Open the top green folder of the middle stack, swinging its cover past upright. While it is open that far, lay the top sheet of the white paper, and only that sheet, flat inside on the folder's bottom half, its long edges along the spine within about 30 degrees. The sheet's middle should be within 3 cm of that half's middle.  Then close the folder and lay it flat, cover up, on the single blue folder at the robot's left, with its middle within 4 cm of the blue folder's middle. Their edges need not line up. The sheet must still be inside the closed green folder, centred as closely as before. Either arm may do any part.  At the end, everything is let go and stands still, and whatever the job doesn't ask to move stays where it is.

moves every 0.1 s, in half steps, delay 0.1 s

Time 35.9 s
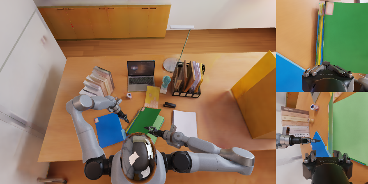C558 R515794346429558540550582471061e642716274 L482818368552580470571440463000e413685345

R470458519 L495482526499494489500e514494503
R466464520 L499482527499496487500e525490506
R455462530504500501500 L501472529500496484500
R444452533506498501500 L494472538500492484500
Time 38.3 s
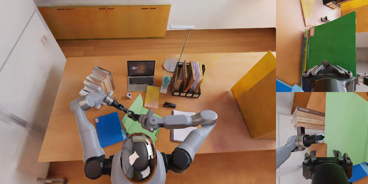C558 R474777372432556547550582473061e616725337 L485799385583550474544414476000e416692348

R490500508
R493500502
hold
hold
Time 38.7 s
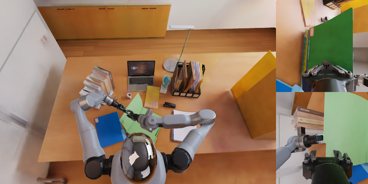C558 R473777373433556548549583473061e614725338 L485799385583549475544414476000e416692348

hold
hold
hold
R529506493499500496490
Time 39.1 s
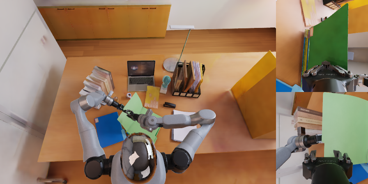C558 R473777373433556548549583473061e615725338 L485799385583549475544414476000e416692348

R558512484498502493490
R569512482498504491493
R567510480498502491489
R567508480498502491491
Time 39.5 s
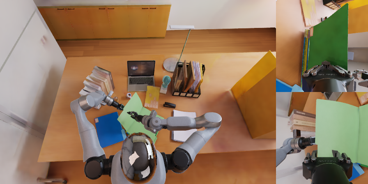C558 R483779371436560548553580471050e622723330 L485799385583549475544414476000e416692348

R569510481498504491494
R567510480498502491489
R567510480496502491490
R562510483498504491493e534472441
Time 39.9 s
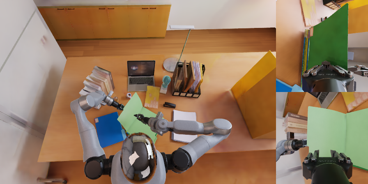C558 R497782367441565548558575469038e630720319 L485799385583549475544414476000e416692348

R538504489e520476464
R532502490499500496491
R531504491499500496491
R533504494499502496494
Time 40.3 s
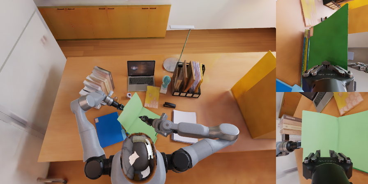C558 R506783364444568548561573468029e635716309 L485799385583549475544414476000e416692348

R525504492
R520500493499500498500
R516500494
R513500497500502498500
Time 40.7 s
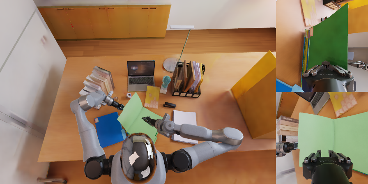C558 R511784363446570547562571467025e638715303 L485799385583549475544414476000e416692348

R511500497e502490490
R510500494
R511500497500500498500
R509500496
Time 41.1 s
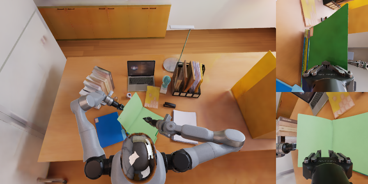C558 R513784363447570548563570466025e638714301 L485799385583549475544414476000e416692348

R505500497
hold
hold
hold
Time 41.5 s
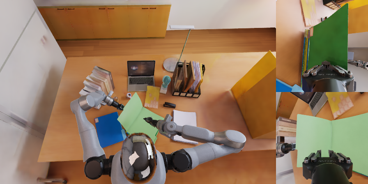C558 R514785362448571548563570466025e639714299 L485799385583549475544414476000e416692348

R500500502e500498502
R500506506e499496506
R501514513500496498500e497494512
R503524519503494497500e494490517
R508532527503492497500e493484521
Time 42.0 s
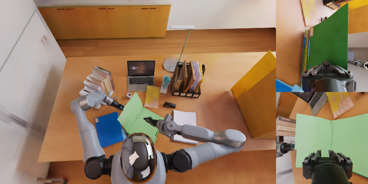C558 R514786364447570547564570468025e638713301 L485799385583549475544414476000e416692348

R513544528501490494500e492480523
R523552533504490491500e489476526
R531560533505490489500e489470528
R544568530503488488500e487466528
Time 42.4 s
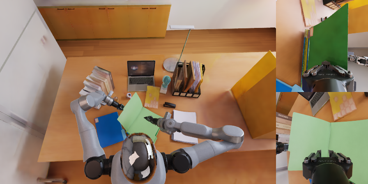C558 R517795369446571545569568475025e637709305 L485799385583549475544414476000e416692348

R559576529502486486500e485460525
R577580530501486482500e483456527
R596580527501486480500e481450524
R618578524500488477500e480446520
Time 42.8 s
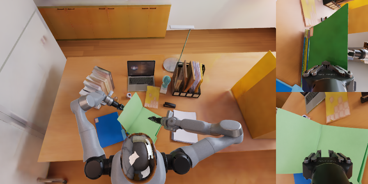C558 R528810373449576540578561485025e634701310 L485799385583549475544414476000e416692348

R640574517498488475500e480444515
R656564513497488472500e479440511
R676552508495492472500e478440507
R687536505493494471500e477438500
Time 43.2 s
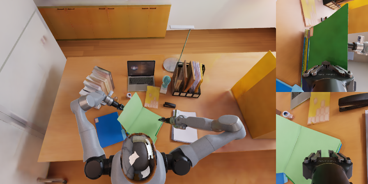C558 R555824375458584534588547492025e630690313 L485799385583549475544414476000e416692348

R697520497493496471500e476440496
R699502489492498473500e477442492
R699488481490502473500e478444488
R691474479490504475500e479448486
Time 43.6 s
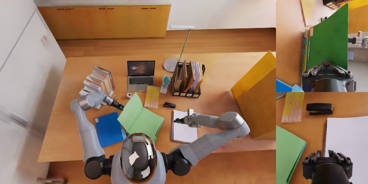C558 R593827372473593526595530493025e625678312 L485799385583549475544414476000e416692348

R674464474491504477500e479454484
R658460470493506480500e481460485
R634458470494506484500e485466486
R610462474495506486500e487472486
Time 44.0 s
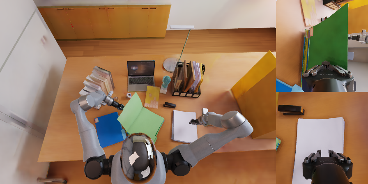C558 R626821366487597520598515489025e621669309 L485799385583549475544414476000e416692348

R579468481497504489500e490480489
R547480487498502493500e494488492
R519490497e497494497
R506496501
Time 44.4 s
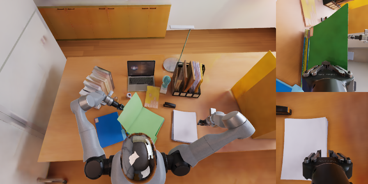C558 R639816362494598518599509486025e620666307 L485799385583549475544414476000e416692348

R501496502
R501496502
R501498502
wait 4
R502522499500502500500
R503542497
R501548494500504502500
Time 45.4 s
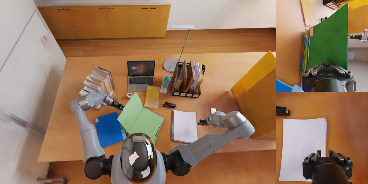C558 R640818362494598518599508486025e620667307 L485799385583549475544414476000e416692348

R501528496
R502522500
R500524500
R501526496
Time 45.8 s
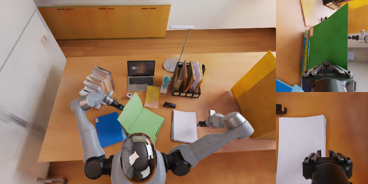C558 R640824362494598518598509484025e623672308 L485799385583549475544414476000e416692348

R501522496
R502516499
R500514500
R500514500
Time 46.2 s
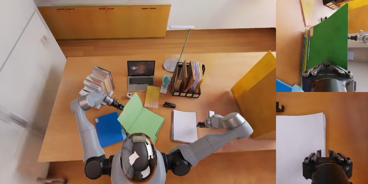C558 R640828361494598518598509484025e625675309 L485799385583549475544414476000e416692348

R500514498500502500500
R500514498
R500510498
R500506500
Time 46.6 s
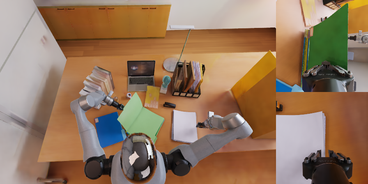C558 R641830361494598518598509483025e625677309 L485799385583549475544414476000e416692348

hold
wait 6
R498504501
R495508503
R495510503500498500500
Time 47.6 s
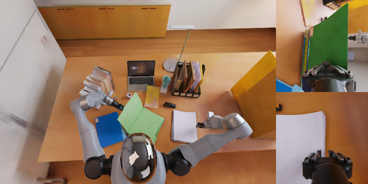C558 R640831361494598518598509483025e626677310 L485799385583549475544414476000e416692348

R498506501
R498506501
R495508503
R495510503500498500500
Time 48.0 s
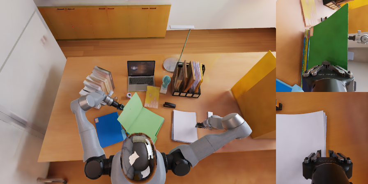C558 R640833362494598518598509484025e626679310 L485799385583549475544414476000e416692348

R498506501
R498506501
R498510501
R498510500
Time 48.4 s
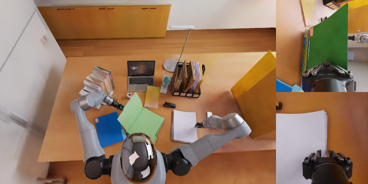C558 R639834362494598518598509485025e627680311 L485799385583549475544414476000e416692348

R500510500
R500510500
R500510500
R500500500
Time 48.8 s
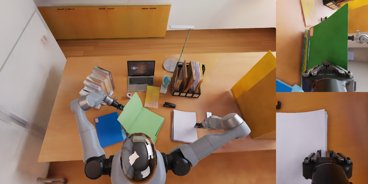C558 R639836363494598519598509485025e627681311 L485799385583549475544414476000e416692348

R500500500
R500498498
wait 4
R499500498500500500487
R499502498500500500487
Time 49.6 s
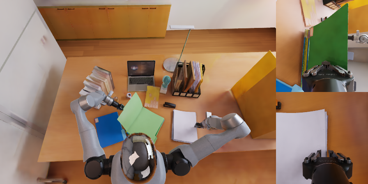C558 R639836363494598519598509485023e627681311 L485799385583549475544414476000e416692348

R500502500500500500487
R498504500500500500492
R498506500500500500487
R498506500500500500489
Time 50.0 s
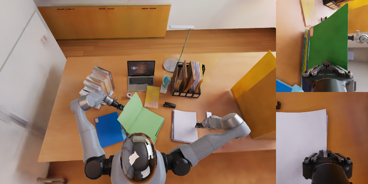C558 R639836363494598519598509485011e627682311 L485799385583549475544414476000e416692348

R497506497500500502491
R497506497500500502492
R497506497500500500492
R497504497500500500492
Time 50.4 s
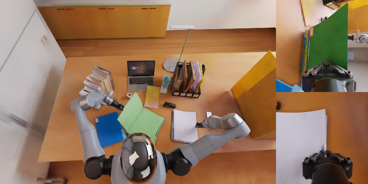C558 R639836363494598519598509485009e627682311 L485799385583549475544414476000e416692348

R497504497
R497504497
R497504497
R497504497
R497504497
R497504497
R491480496500500506492
R485454494501500513492
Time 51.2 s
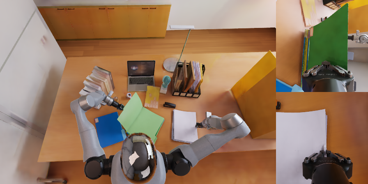C558 R639836363493598518598510485009e627681311 L485799385583549475544414476000e416692348

R479432503504502516492
R473424510506506518492
R456416509505512522492
R445410513507516522492
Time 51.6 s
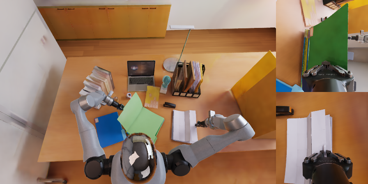C558 R633823362481596521596523481009e625673306 L485799385583549475544414476000e416692348

R435410512506516524492
R432414509506516526492e466444481
R425426503505514520492e460442488
R419438494503512513492
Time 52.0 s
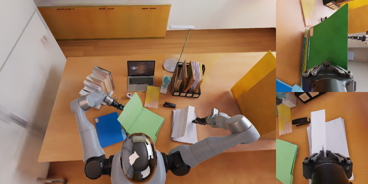C558 R619805365468590528587540471009e620662300 L485799385583549475544414476000e416692348

R416458489502508509492
R424474489503506505492
R427480487501504504492
R453488490
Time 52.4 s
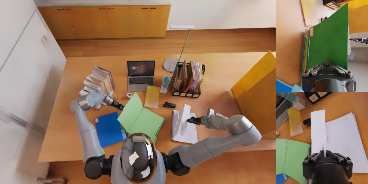C558 R604797363464588531582545466009e613654297 L485799385583549475544414476000e416692348

R453490492501502502492
R440488491504506501492
R423486484501504502492
R445488490
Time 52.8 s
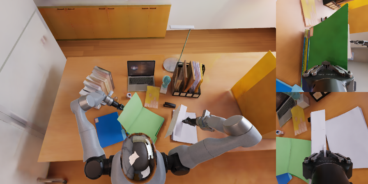C558 R593795361464587533581547464009e610650294 L485799385583549475544414476000e416692348

R446488492501502502493e503496472
R438486492503504503493e507496465
R419484487503504505493
R445490490
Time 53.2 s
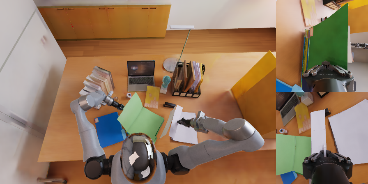C558 R582793359464587535579548462009e609648290 L485799385583549475544414476000e416692348

R445490490501500502493e511502474
R438488492501504502493e517508465
R420482490503504505493
R444486492
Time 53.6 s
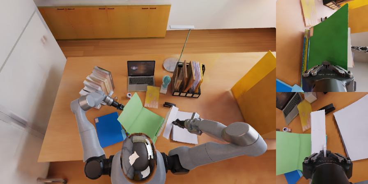C558 R571791357465586536577549459009e612650284 L485799385583549475544414476000e416692348

R442486493503502505493
R434486493503506505493e635666384
R406476497506504510493
R432478501506500508493
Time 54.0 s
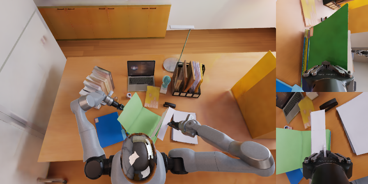C558 R560790354466587537576548456009e629669269 L485799385583549475544414476000e416692348

R434480508506500508493
R438488509503504503493
R420484506504502507493e533630539
R424486516502500507493
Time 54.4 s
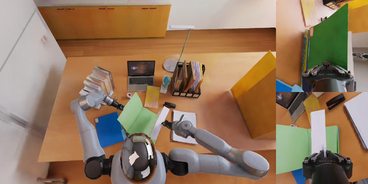C558 R548788354464585540573552456009e640698268 L485799385583549475544414476000e416692348

R426490524503498505493
R433488528505500505493
R436490531505500505493
R439494536
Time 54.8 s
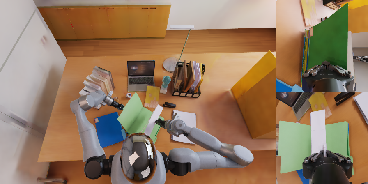C558 R535787358463583541572554456009e642722281 L485799385583549475544414476000e416692348

R442494535502500507493
R463496522
R475498518e476556531
R477498519e473558534
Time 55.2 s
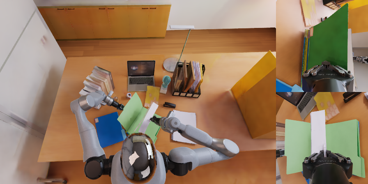C558 R526786363461582542571556457009e637739293 L485799385583549475544414476000e416692348

R469496517
R477498517
R482498514
R487498511501500502493
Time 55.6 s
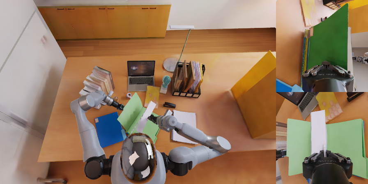C558 R521786366460582542571556457009e632748300 L485799385583549475544414476000e416692348

R489498510
R489500510
R489500510
R491498510
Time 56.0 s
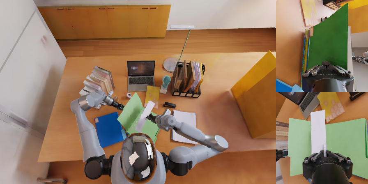C558 R519786367460581542570557458009e630750302 L485799385583549475544414476000e416692348

R494498507
R497498505
Re503490503
Re504490501
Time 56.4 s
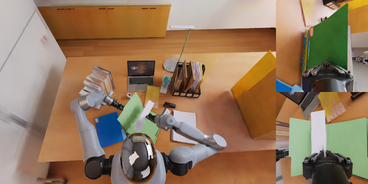C558 R517786368459581542570557458009e629751304 L485799385583549475544414476000e416692348

R503500503
hold
hold
hold
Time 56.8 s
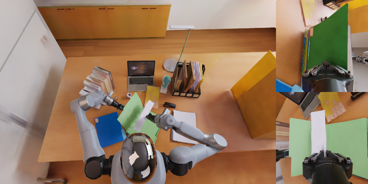C558 R517786368460581542570557458009e630750304 L485799385583549475544414476000e416692348

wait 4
R498524501
R497550503
R501568496
R504566493
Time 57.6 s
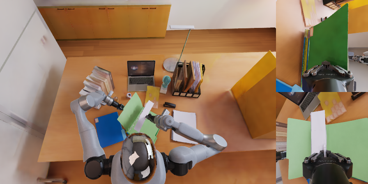C558 R517791370459580544570558458009e630750302 L485799385583549475544414476000e416692348

R523558483499502498493
R538550475499502496493
R548544465498502493493
R551542462500502494493
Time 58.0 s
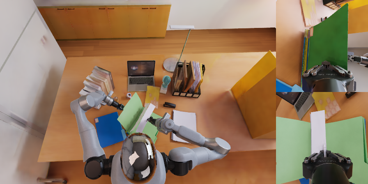C558 R522802367461581544570557457009e633747295 L485799385583549475544414476000e416692348

R551544462498500493493
R549550461493498494493
R546550466493498494493
R550554467493500494493
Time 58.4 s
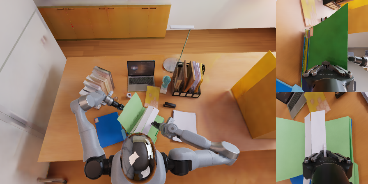C558 R532810361464583543572554457009e639737286 L485799385583549475544414476000e416692348

R543552470495500495493
R542552472495500495493
R534550474495500497493
R533550477495500495493
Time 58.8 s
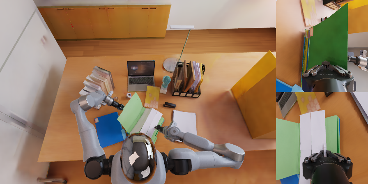C558 R540820356467585541574550456008e641730281 L485799385583549475544414476000e416692348

R528548478
R528546478497500497493
R519530484497500497514
R506512491498500500505
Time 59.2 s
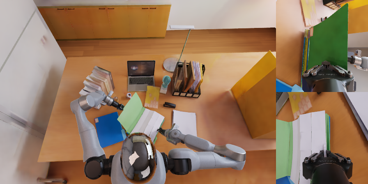C558 R546829353469586540575548455009e641728280 L485799385583549475544414476000e416692348

R499502496
R501502496
hold
hold
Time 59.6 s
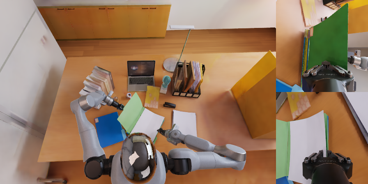C558 R546829352469586539575548455013e641727280 L485799385583549475544414476000e416692348

hold
R499502498498500500511
R500500500500500500511
R498498501500500500508
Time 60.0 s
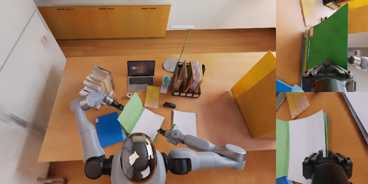C558 R546830352469587539575547454019e641727280 L485799385583549475544414476000e416692348

hold
hold
hold
hold
